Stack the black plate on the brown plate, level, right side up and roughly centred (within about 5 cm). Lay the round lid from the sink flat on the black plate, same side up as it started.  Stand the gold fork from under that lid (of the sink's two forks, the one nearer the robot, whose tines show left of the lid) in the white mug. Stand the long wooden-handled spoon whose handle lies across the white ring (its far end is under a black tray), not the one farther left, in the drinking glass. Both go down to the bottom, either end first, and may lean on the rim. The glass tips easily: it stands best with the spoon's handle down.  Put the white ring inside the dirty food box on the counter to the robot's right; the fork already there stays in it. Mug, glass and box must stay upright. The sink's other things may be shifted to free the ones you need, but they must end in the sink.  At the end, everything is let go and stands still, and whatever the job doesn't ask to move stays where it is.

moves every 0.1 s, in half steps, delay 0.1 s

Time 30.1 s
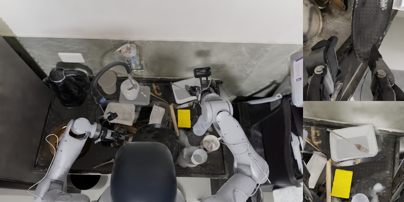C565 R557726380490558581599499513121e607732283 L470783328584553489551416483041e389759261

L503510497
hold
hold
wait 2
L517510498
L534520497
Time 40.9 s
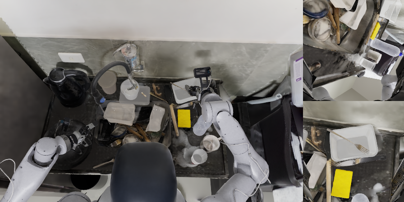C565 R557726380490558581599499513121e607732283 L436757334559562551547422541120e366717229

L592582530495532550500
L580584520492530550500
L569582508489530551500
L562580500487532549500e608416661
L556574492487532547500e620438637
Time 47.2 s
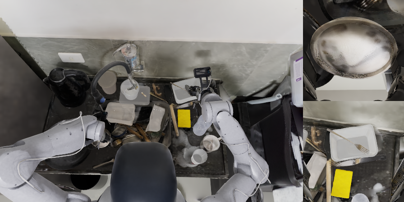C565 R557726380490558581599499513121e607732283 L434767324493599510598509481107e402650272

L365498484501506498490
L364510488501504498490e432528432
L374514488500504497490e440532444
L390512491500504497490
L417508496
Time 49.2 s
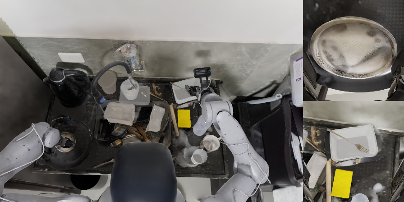C565 R557726380490558581599499513121e607732283 L392774320496599511596507472107e382658254

L503530497
L501518498
L501508498
hold
hold
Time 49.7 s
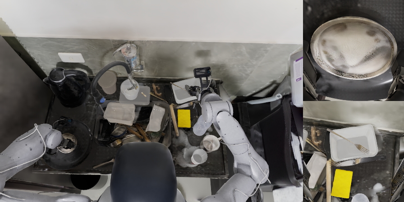C565 R557726380490558581599499513121e607732283 L392778319496599511596507472107e381660256

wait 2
L500500497499500502514
L500496497499500502514
L501478498500500500512
L502460501
L499454504
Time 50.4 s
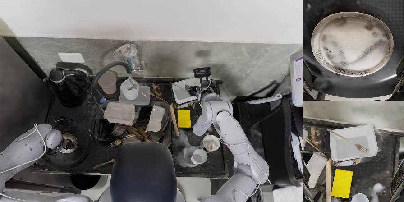C565 R557726380490558581599499513121e607732283 L392776319496599510596507472120e382659255

L497458503
L499476502
L499490502
hold
hold
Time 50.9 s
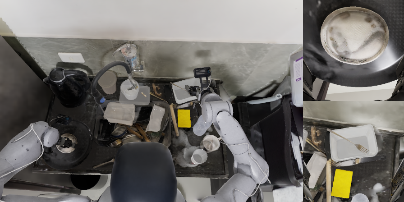C565 R557726380490558581599499513121e607732283 L392770319496599510596507472120e384656252

L524498509500508503460
L547500519500516503460
L584504531501530506460
L604508538501538508460
L626516543501544508460e526512587
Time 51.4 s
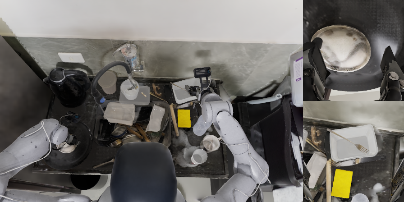C565 R557726380490558581599499513121e607732283 L403770324494599512591510459070e386656259

L632522542501544508460e538514597
L635536535499544507470
L631548531501544508484
L624564523501540508495
L621574518499538507500
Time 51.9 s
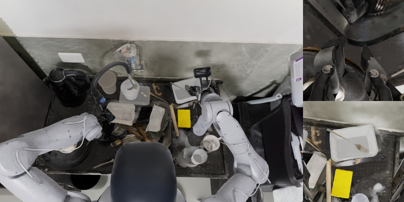C565 R557726380490558581599499513121e607732283 L435778333492598516569517430018e400659283

L619582511498538509500e587558596
L616586508499536507500e589568587
L608582505499532504500
L597574506499530504500
L571554505499522504500
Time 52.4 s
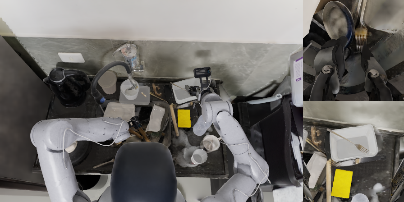C565 R557726380490558581599499513121e607732283 L462797337491598519543521412018e421671303

L553540502500516503500
L524520502502508501500
L511506499
hold
hold
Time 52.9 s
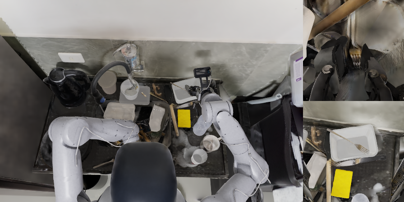C565 R557726380490558581599499513121e607732283 L470803337491598520535522409018e431678307

hold
L493518502
L483534502
L473554501
L475560502499502502500
L482556503
L491546505
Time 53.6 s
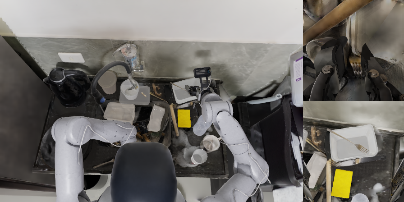C565 R557726380490558581599499513121e607732283 L467813338491598520533522408018e431684310

L496532505
L496522502
L499510502
L499504502
hold
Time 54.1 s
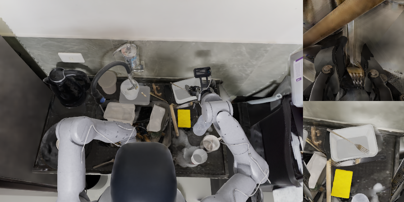C565 R557726380490558581599499513121e607732283 L466819338491598520533522408018e432689311

hold
L499502502500500500482
L497504503500500500482
L499504502500500500492
L497506500500500500495
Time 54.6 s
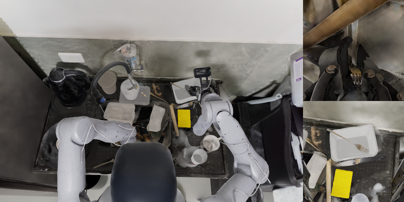C565 R557726380490558581599499513121e607732283 L466819339491598520533522408006e432689311

L498506499500500500495
L497504497500500500495
L498504496
L498506496
L498506496
L498504496
L497504495
L497504495
R514502499496498499460 L484496492
R527506496490494497460 L472488487
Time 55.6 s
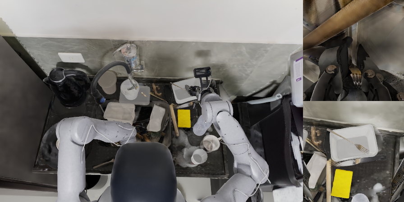C565 R558726380490559580599498514116e607732283 L466819339491597521533522408006e431688311

R538504498488494495460 L471456491
R540502499488496495460e527460483 L480426502
R541504498487496497460e531452482 L498396506499504486495
R552502497487494494466 L512380505498508475495
R551502498487494494482 L533368507498510462495
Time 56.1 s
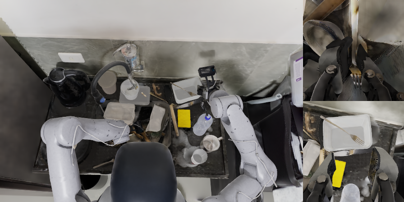C565 R565728379487568572598497521044e611726281 L462804337497598518532518407006e423677306

R547506497485494496493 L556364502500512453495e391454434
R542506496487494497500e515464489 L582376501504510454495e415476449
R542506496487494497500e516458487 L602390497503506459495
R551502498487496494500 L617402491505506463495
R548502499487494494500 L620410494508504465495
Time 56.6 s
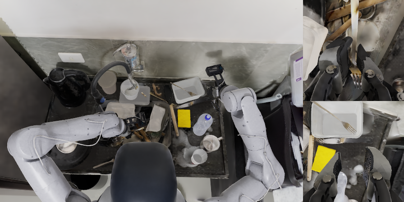C565 R576730378485577562596497528032e614719279 L480775336533593517529507404006e405667294

R541504498485494496500 L624416489507504467495
R538506498485494496500e503466500 L625418487507504470495
R538506498485492496500e505456497 L624420486507502470495
R548504496487494494500 L624420486506502468495e523512519
R548502496487496494500 L624420486506504468495e528516523
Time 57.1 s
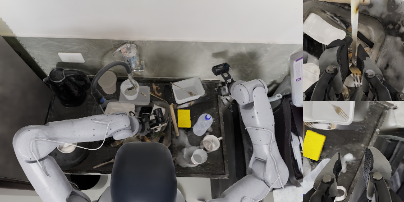C565 R585732376484585550593497536032e614712280 L511754334558578522529505404006e409666295

R545504496485494496500 L627420486506504468495
R545502496485494496500 L628424487506504468495
R544502498487494494500 L629428486506504468495
R541502498487494494500 L633440481506502471495
R541502498487494494500 L636450478506502471495
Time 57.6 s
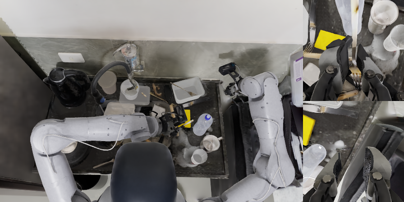C565 R596734375484591537590499543032e613701280 L543735332578558524528503404006e421669301

R538500498490496494500 L641472472505504473495
R533500499491496495500 L641488472503504474495
R528500497491496495500 L632506470502504478495
R530500499491496495500 L621512474503502481495e608536499
R518498500495498496500 L589514478502500486495e585524492
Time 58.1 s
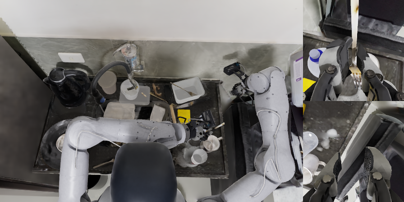C565 R604735374485595527588500547032e609692282 L577730326589538525526501403006e444677306

R510498501 L561512486502500491495
Re493482499 L528506497
Re493482499 L508502499
R503496500
hold
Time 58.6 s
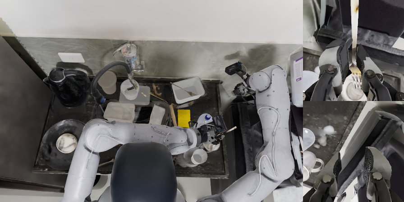C565 R606735374487596526588499548032e607689283 L587732323591532525526501403006e455681305

hold
hold
hold
hold
hold
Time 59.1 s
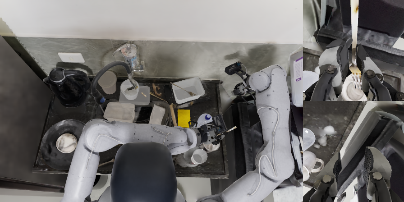C565 R605735374486596526588500548032e607688283 L587732323591532525526501403006e455681305

hold
hold
L500528500500500503495
L498554499499500504495
L497586497498500509495
L497596497497500510495
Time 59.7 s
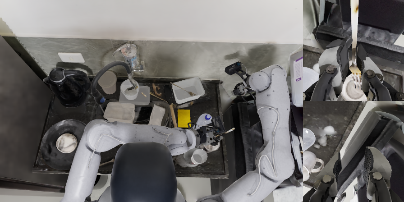C565 R605735374486596526588499548032e607688283 L587739323591534525526501403006e456684306

L498594496497500510495
L498582496498500509495
L498562499498500506495e509540505
L498548499499500504495e503534505
L500524500
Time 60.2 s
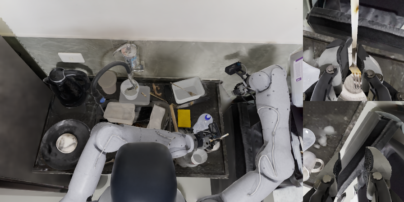C565 R605735374486596526588500548032e607688283 L586758323588541524526501403006e460693307

L501508498
hold
hold
L497498497500500500520
L490496497500500500520
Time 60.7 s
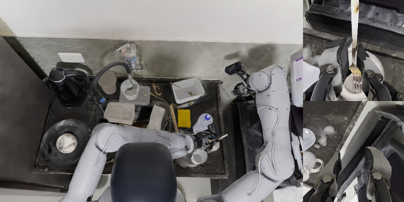C565 R605735374486596526588500548032e607688283 L586761322588542524526501404007e460694307

L466482490500500500516
L446470486
L445470488
L452474489
L472484493
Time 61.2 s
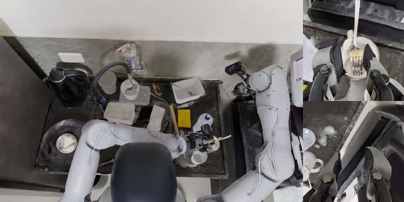C565 R605735374486596526588500548032e607688283 L576757320587542524526501404024e452689309

L493492496
hold
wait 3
R477506496 L474498507499500504500
R454512490 L447498513498500509500
R420520480500496497500 L407498527497500516500
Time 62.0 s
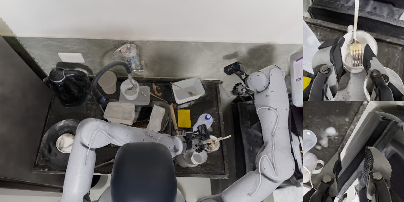C565 R602736374486596526588500547032e608688282 L571755320587544524526501403024e446686309

R401526475 L385500532495500519500
R381530471500494497500e500480487 L367496540495498522500
R377532470501494496500e494476495 L359498538496500523500
R372532469499492494500 L356496538496498523500e392462467
R368532468501492496500 L354498537496498523500e394470461
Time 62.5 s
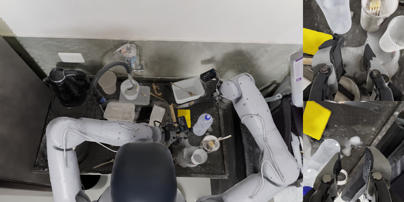C565 R576742368488596527587497549032e608685280 L541755327578560520525501403024e425674305

R367534469501494496500 L356498528495498522500
R365534468499492494500 L355500527495496522500
R366538466498492496500 L353502520494494523500
R366542466500492497500 L351504516494494523500
R369550466500494497500 L355504509494494523500
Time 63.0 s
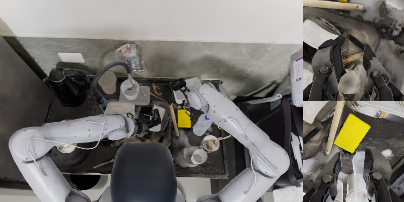C565 R544750362490596528585494552032e600682287 L504756333563576518527500404024e402668293

R370554465498494496500 L353506507494494523500e419506438
R373562464498492496500 L354506503495494522500e422516435
R376566464500492497500 L355508499493492520500
R384580461500494497500 L356508492492492522500
R390588460e425556552 L356508492492492522500
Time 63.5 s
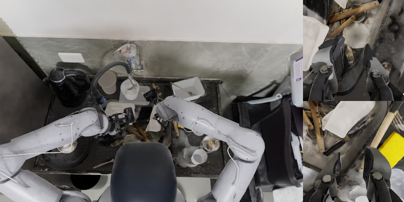C565 R513763355491595529584491554032e584684299 L467758333545588515531500405024e384669277

R404604459e431572549 L357510490493492520500
R413614461 L356510492495492522500
R429610464 L367508493495492519500
R439602467 L379506495496492517500e462544452
R457576474 L409506497497494513500e471538466
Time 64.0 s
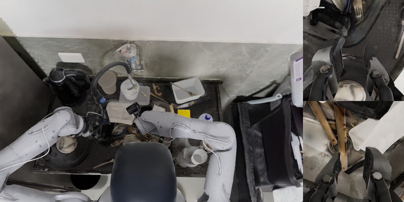C565 R492787348491595529583491555032e568698308 L432761330526596511536501407024e373675262

R470556480 L439504498496496507500
R485528490 L470502498
R497514495 L489500501
R501504498
hold
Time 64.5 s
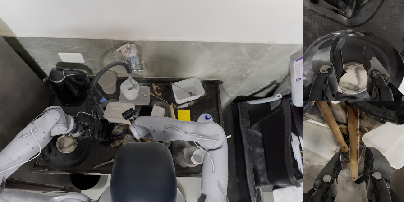C565 R487796345491596528583491556032e562706310 L421761329521597509538501407024e369679258

hold
R499524504
R498546512
R497574513
R496590517
R496582515
R497564510
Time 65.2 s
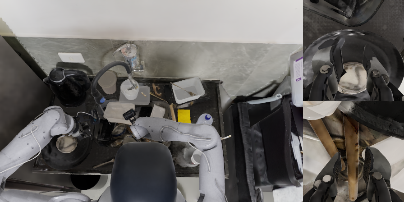C565 R487811349491595529583491555032e558714310 L421761329521597509538501407024e369679258

R494544508
R496534505
R497518500
R498506499
hold
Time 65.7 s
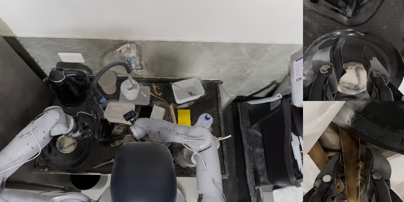C565 R486819351491596528583491555032e555720310 L421761329521597509538501407024e369679258

hold
R498500499498500499468
R498502499498500499468
R498502499500500500478
R501500498500500500479
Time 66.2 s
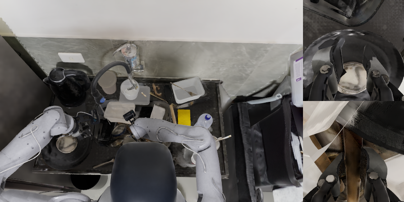C565 R486819351492596528583491555022e554720310 L421761329521597509538501407024e369679258

R501500498500500500479
hold
hold
R501486498491500495490
R501470498483500489490
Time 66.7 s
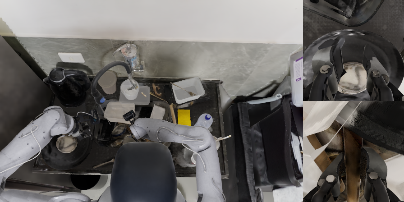C565 R486819350492596526583491556022e553719310 L421761329521597509538501407024e369679258

R499452502477500484490
R497442500474500481490
R504438495473500480490
R507438488473500480490
R523444470477500481490
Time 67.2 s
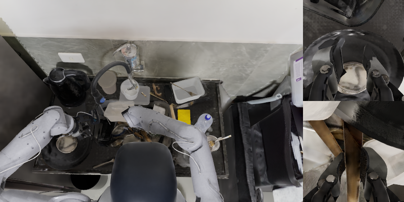C565 R489806346510599498581493558022e544712310 L421761329521597509538501407024e369679258

R533450452479498482490
R545460436482498487490
R551468433488500490490
R555448428494500495490
R551426430
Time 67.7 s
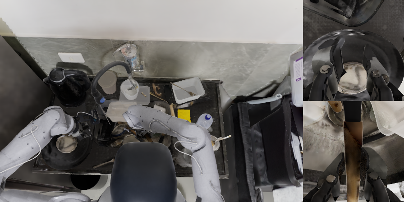C565 R498797331521596484581492559021e548704309 L421761329521597509538501407024e369679258

R541392467508498509490e580392479
R531370497516498518490e585386464
R527358533525498523490
R522358542525500529490
R527362543529498537490
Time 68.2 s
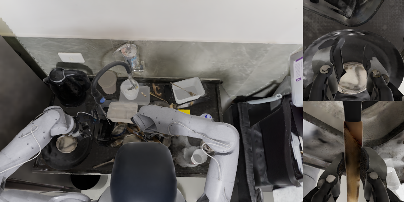C565 R507767327507600495580497560021e572683301 L421761329521597509538501407024e369679258

R536366538534498544490
R548388524535498545490
R555408515537496546490
R560430503537496546490
R564440499534496547490
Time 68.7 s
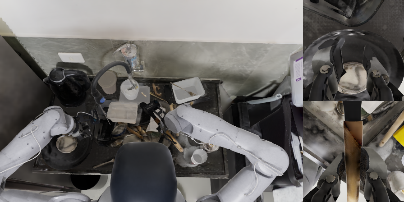C565 R516745332472594521577508564021e601681283 L421761329521597509538501407024e369679258

R566448493534496547490
R568450494536498548490
R570454488534498547490
R573456488534500547490
R577460483533502548490
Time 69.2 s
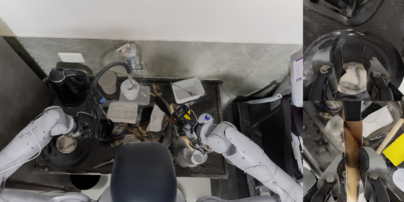C565 R531733331438565543567516573021e624704251 L421761329521597509538501407024e369679258

R581464481530504548490
R586472473529508550490
R590480464527510552490
R577500458524508546490
R566514459523506541490e438554396
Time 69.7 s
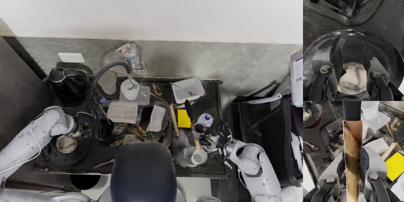C565 R549725323420520556559521578021e621729217 L421761329521597509538501407024e369679258

R544520466518504531490e453536432
R531522479512502520490
R513510490505500509490
R508502499
R503496500
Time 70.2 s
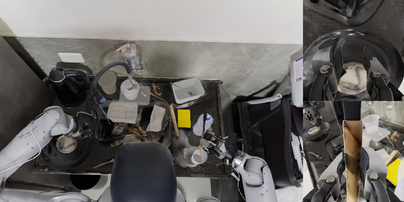C565 R556729317418498558556523580021e611737202 L421761329521597509538501407024e369679258

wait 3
R513502500503510505490
R524508499504520511490
R541516495503532518490
R552520494504540524490
R543538492502536520490
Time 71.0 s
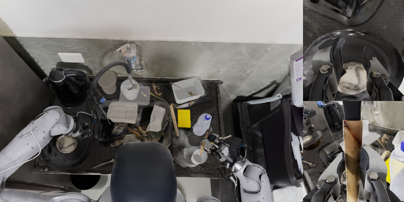C565 R562731317429490570566526570021e603742195 L421761329521597509538501407024e369679258

R530552489500528516490
R512568489497518510490
R499580489495512506490
R496576489495508503490
R498566490495506503490e472504487
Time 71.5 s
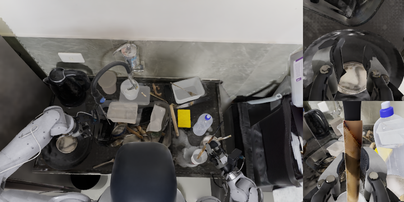C565 R566747315444487582576532557021e584750186 L421761329521597509538501407024e369679258

R498548493497504503490e492494491
R495538493
R495520496
R498506499
hold
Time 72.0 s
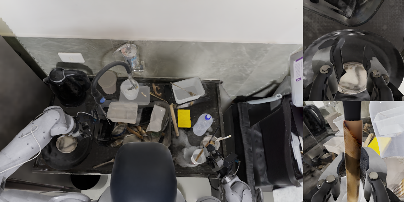C565 R566756313447488584577534554021e581751185 L421761329521597509538501407024e369679258

hold
R501498496497500500517
R504498493496500499517
R511492481489496491515
R517486470482492487500e553414477
R517486467482490485500e556404479
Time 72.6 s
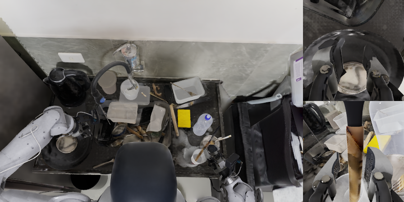C565 R568754311445492583577535553037e583746183 L421761329521597509538501407024e369679258

R512492471482490485500
R506498484489494491500
R501502493495498496500
hold
hold
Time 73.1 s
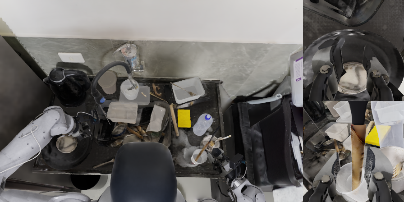C565 R570752306442504581577534554037e590732180 L421761329521597509538501407024e369679258

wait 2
R506490492492496494491
R514480483483494489491
R523468472473488480493
R531460463465484473500
R532452459459480468500
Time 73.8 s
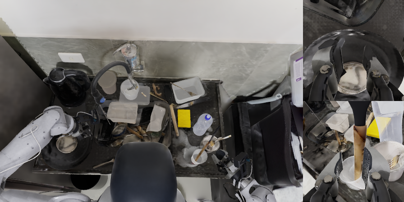C565 R575745301438523575577536553028e594714180 L421761329521597509538501407024e369679258

R532450459454480467500
R514442470452482467500
R494434482449486470500e506382546
R454432506450492476500e512406560
R417426527453496484500
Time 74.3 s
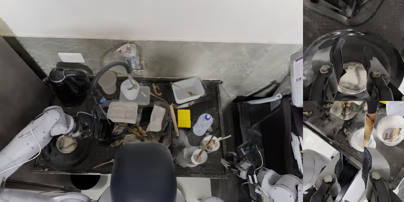C565 R577730294439561550578540548028e597683189 L421761329521597509538501407024e369679258

R391470539455500486500
R382512547456504484500
R380554543457506483500
R387576538460506482500e519434662
R396594533462508484500e500444675
